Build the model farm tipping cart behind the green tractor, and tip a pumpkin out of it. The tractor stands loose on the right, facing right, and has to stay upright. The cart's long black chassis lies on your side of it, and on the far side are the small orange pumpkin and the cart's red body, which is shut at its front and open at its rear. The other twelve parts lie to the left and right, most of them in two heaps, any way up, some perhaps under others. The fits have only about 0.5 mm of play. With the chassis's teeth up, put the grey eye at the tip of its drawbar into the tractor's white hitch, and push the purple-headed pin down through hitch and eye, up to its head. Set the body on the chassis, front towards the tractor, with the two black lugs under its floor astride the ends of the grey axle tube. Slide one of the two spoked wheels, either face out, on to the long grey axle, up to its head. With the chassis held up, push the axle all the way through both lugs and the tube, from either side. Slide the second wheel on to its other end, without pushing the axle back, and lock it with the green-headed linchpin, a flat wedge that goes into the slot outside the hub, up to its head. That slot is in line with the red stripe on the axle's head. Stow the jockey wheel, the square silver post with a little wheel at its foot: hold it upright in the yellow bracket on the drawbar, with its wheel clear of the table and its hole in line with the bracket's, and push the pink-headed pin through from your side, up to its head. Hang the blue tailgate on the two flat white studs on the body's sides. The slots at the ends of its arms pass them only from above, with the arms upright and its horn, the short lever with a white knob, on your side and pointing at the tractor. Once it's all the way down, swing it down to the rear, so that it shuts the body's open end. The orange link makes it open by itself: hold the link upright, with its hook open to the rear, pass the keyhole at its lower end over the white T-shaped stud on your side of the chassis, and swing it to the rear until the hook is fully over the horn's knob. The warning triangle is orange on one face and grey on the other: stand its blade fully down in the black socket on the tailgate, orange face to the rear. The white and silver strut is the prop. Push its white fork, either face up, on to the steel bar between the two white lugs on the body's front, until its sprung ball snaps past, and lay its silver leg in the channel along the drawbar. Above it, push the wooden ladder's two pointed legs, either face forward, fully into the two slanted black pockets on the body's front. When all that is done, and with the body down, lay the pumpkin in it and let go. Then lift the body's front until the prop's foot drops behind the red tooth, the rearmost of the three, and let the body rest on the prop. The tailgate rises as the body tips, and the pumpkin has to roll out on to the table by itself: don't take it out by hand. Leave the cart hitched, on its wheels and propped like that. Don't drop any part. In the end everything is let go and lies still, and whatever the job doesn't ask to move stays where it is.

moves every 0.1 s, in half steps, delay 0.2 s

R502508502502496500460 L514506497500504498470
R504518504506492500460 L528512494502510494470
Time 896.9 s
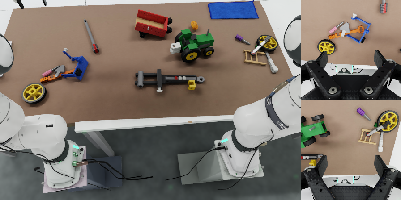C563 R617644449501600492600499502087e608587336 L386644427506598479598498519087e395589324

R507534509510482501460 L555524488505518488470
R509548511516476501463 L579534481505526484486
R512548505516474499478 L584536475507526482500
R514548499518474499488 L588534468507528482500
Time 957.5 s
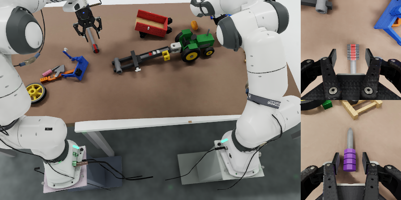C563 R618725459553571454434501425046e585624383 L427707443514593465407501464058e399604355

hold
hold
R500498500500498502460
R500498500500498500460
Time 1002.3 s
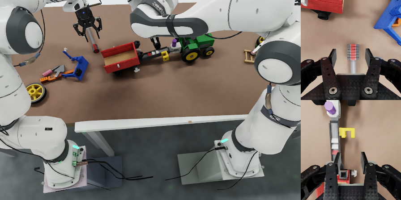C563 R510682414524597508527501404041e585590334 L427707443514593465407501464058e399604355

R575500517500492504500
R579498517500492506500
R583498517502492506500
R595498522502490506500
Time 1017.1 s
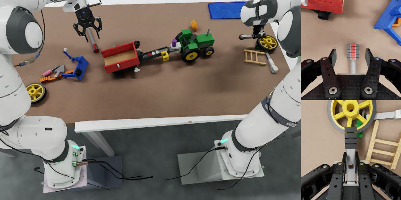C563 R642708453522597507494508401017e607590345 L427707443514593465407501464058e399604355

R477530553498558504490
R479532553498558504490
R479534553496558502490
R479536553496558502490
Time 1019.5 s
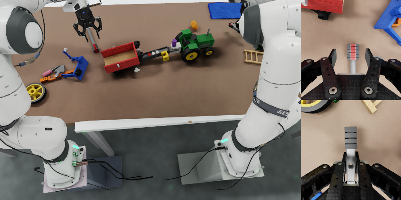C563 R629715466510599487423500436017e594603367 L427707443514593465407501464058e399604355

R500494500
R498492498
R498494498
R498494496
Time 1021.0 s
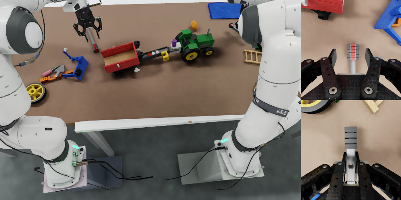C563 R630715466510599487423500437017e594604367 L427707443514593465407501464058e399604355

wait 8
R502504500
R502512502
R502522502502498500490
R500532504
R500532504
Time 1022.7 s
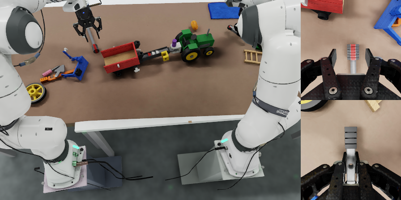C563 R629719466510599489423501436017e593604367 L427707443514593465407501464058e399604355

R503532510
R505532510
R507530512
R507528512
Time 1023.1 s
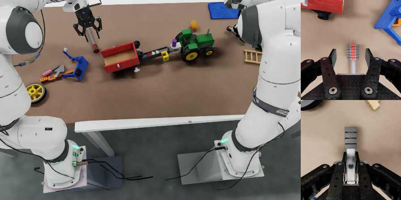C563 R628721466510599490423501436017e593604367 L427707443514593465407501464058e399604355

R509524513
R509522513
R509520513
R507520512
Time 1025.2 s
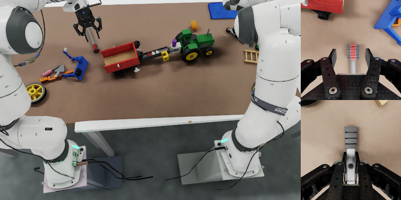C563 R629725467510599489423500436017e593607371 L427707443514593465407501464058e399604355

R500498498500500500516 L498518502520500507500
R498498498500500500509 L498526498527500512500
L495532488537500516500
L489530477541500523500
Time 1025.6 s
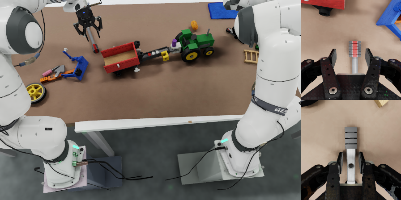C563 R629725467509599489423500436033e593607371 L428709446515595471407503463058e400603354

R498492498 L482528469540500525500
R498488498 L480526465537498522500
R498472498 L480530465527498518500
R500458498 L478536469517500515500
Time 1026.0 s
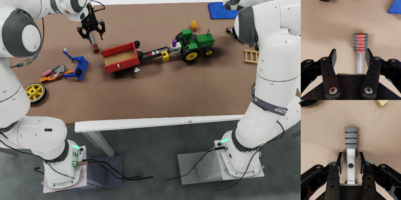C563 R629724467509599489423500436033e593606370 L429715448509599489407504464058e401600349

R502442498 L480536473511500513500
R502430498 L481534481507500510500
R507424490500494498500 L485528485505500508500
R511422485498490496500 L487524489505500508500
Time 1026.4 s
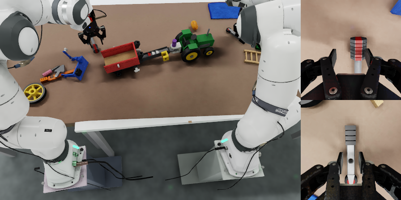C563 R629718468507599489423499437033e594604368 L428721445506600495407504464058e402598346

R524426467498478496500 L487522491505500508500
R535430456496468498500 L488522493503500508500
R546436443496460500500 L488518493503500508500
R551442431496456502500 L490514495503500508500
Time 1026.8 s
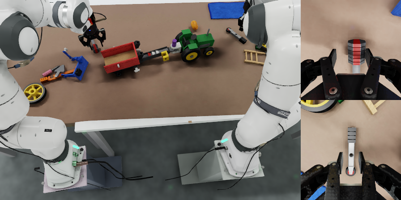C563 R632706466507599490428498431033e597600363 L428723444506600496407504464058e402598346

R538462438496464502500 L490510495503500508500
R536464436498464502500 L490506495503500508500e492498495
R538462434496460502500 L490506495505500508500e492498495
R532472446498466500500 L490506495503500508500
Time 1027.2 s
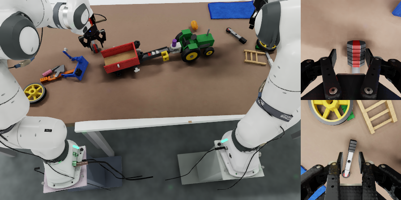C563 R639697459507599489442496419033e602595356 L428724444506600495407504464058e401598347

R536466442498464502500 L492506493504500506500
R536466442498464502500 L494504494
R531472450498468502500 L496500496
R529474452498472502500 L496498498
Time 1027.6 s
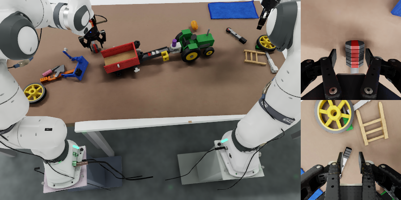C563 R643693453508599489455494411033e605592350 L427725444502600497407501464058e401598347

R525478458498474500500 L496494498
R522484463498478498500 L498494500
R518486467498480498500 L500494498
R516490471500482498500 L500494498
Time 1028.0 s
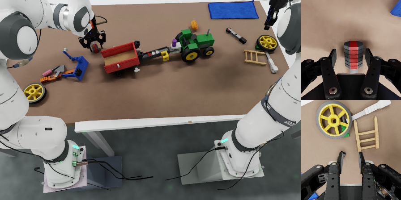C563 R648688448507599489467492406033e609590345 L427726444502600497407501464058e401598347

R516492473500484498500 L500494498
R513496479500488498500 L500494498
R511496479500488498500 L498496498
R513496479500488498500 L498496498
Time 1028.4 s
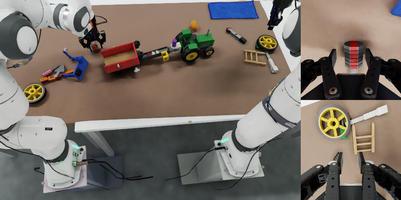C563 R650685445507599489475491404033e611589341 L427726444502600497407501464058e401598347

R511496481500490498500
R511496479500490498500
R511496479498490498500
R509498483500492498500
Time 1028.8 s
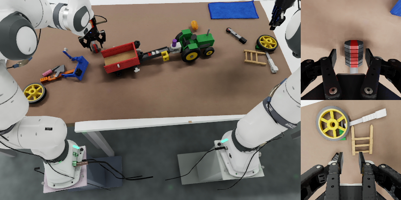C563 R651684444507599489478491403033e612588340 L427725444502600498407501464058e401598346

R507500484500494496500
R507502488
R505504488
R503504490
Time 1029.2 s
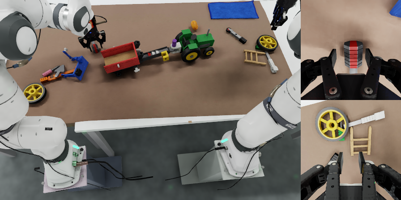C563 R652683443507599489480491402033e612588339 L427725444502600498407501464058e401598346

R503504490
R501504492
R498502496
R496502502
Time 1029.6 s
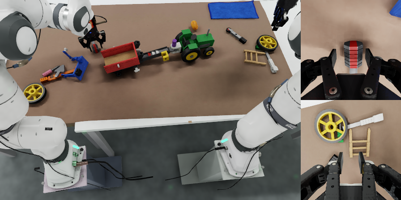C563 R653684441508599488481490402033e613588338 L427725444502600498407501464058e401598346

R496500506
R498502506
R500502504
R500502504
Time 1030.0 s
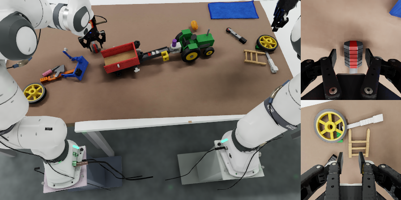C563 R652684441508599489483491402033e613588337 L427725444502600498407501464058e401598346

hold
hold
hold
hold
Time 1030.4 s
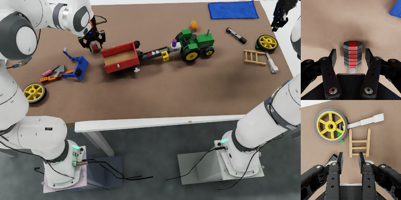C563 R652684441509599490482491402033e613588337 L426725444502600497407501464058e401598346

hold
hold
R508506505500494500513 L502500500500500500460
R512512507500490500513 L502500500500500500460
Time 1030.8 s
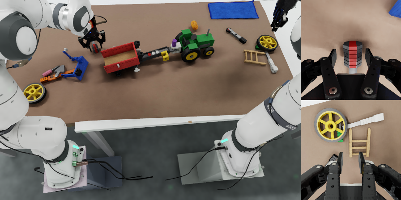C563 R652684442509599490482492402033e613588337 L426725444502600497407501464058e401598346

R521528515502474500513 L502500500500500500460
R531544522504462500500 L502500500500500500460
R540558527506452500500 L502500500500500500467
R548568529506448500500 L502500500500500500467
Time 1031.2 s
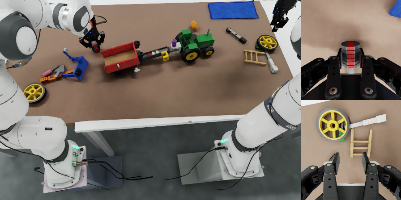C563 R653685443509599493490494401046e613588337 L426725443502600497407501464033e401598346

R548568527504450500500 L502500500500500500467
R546566529504454500500
R540556527504460500500
R535548524504466502500
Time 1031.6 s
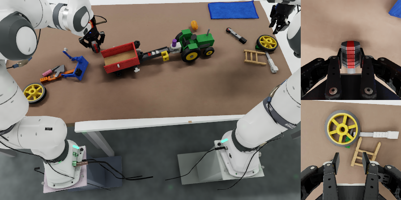C563 R657692446512599498513497401046e612588340 L426725443502600497407501464033e401598346

R529538520502474502500 L502492500
R525532516502478502500 L502482500
R521526513502484502500 L502460502
R517522513502486504500 L500440502
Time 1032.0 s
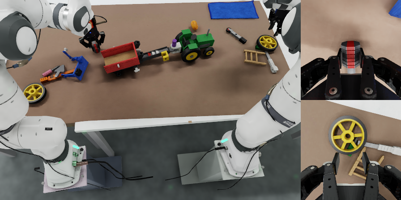C563 R661698449513599502529498404046e611590344 L427725443502600497407500464033e401598346

R513518509500490504500 L500424502500494498490
R511516509500494504500 L500418502498488496490
R509514509 L498424496496474494490
R507512509 L497434492495464492490
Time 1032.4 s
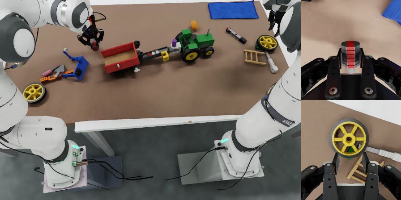C563 R663700450514599504535499406046e611590346 L426718443500600497407499463033e401596342

R507512509 L495444490493454491490
R510512507 L495450488493450490490
R512510507 L495452488491448489490
R510506507 L495452486491446489490
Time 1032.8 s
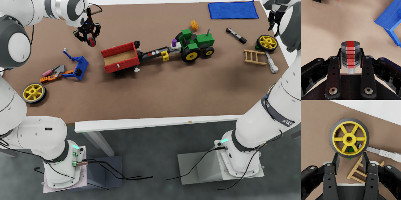C563 R663701450512599504536499407046e611590346 L424708440501600494416497445033e400593337

R505500508 L495450486491446489490
R501496508 L497448488491446489490
R498494506 L499448488491446489490
R498496502 L499448488491446489490
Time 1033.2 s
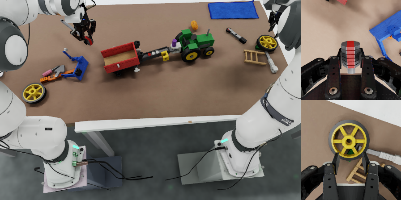C563 R664702451512599504536499407046e610591348 L422702437504599490434495425033e400592333

R498498498 L499450488491446491490
R498498496 L499452488491446491490
R498498494 L501458490489446491490
R498498494 L501464490489446489490
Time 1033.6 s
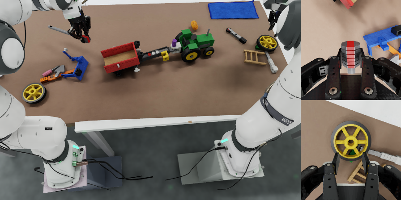C563 R664702452512599504536499407046e610591348 L420696434507599488453492412033e400591330

R498498494 L501472490489446489490
R498498496 L503478490489448489490
L503480490489448491490
L505482490489448491490
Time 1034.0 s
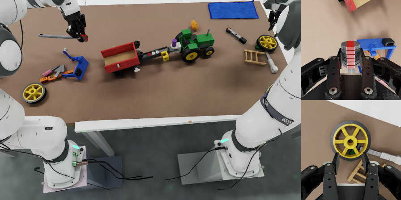C563 R664702451512599504536499407046e610591348 L419692431511598484481486403033e399590327

L505482488489446491490
L505484488487446491490
L503484486487446491490
L503486486487448491490
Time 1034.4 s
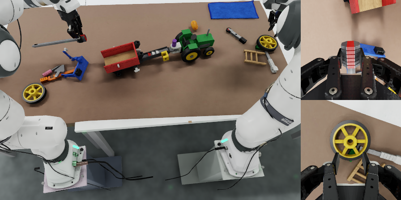C563 R664702451512599504536499407046e610591348 L418690428516597481507480402033e398590326

L505488486487448491490
L507488484487448491490
L507488484487448491490
L507488482486448493490
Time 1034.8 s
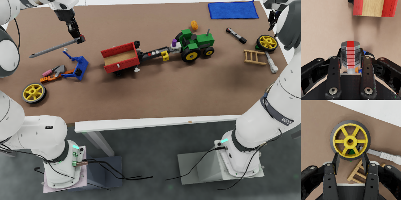C563 R664702451512599504536499407046e610591348 L418689426520596479529474408033e398589325

L507488482484448493490
L507488482484448493490
L507490488491462491490
L506492494497476492490
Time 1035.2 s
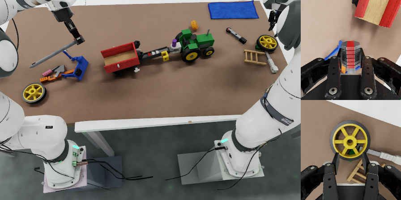C563 R664702451512599504536499407046e610591348 L418688423526594477554466423033e398589324

L508494497499488490490
L510494499501492490490
L510494501501494490490
L508494501503496492490
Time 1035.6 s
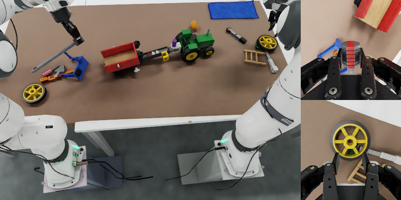C563 R664701451512599504536499407046e610591348 L417688423528593476560464428033e397589324

L506496500502496494490
L504496500
L504498500
hold
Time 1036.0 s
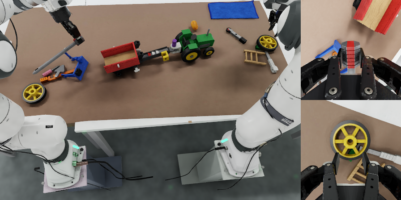C563 R664701451512599504536499407046e610591348 L418687422531592477561462430033e397589323

L502502502
L502504504
L500504506
L498502504
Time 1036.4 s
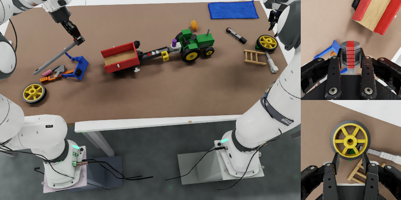C563 R664701451512599504536499407046e610591348 L419687422532592477561462430033e397589322

L498502504
hold
hold
hold
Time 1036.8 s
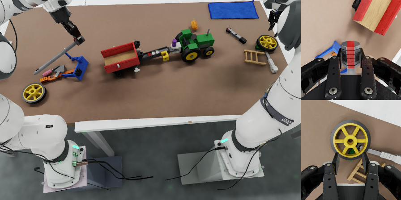C563 R664701451512599504536499407046e610591348 L419687422531592478561463430033e397589322

L500500496494488500490
L501496492488472499490
L501494488482460501490
L501490484478452501490
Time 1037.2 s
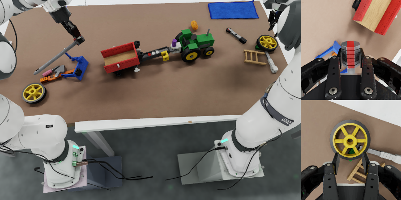C563 R664701451512599504536499407046e610591348 L419687422533592478562462432033e397589322

L501488480474450500490
L504484476474448500490
L502482476472448500490
L502480474472448500490
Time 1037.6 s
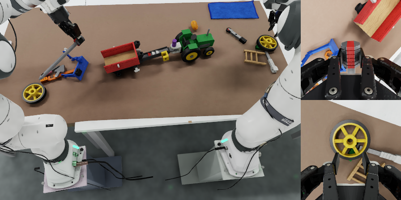C563 R664701451512599504536499407046e610591348 L419687422538590478575456451033e397589322

L504478474472450500490
L504478474472450500490
L504478474470450500490
L506478474470450500490
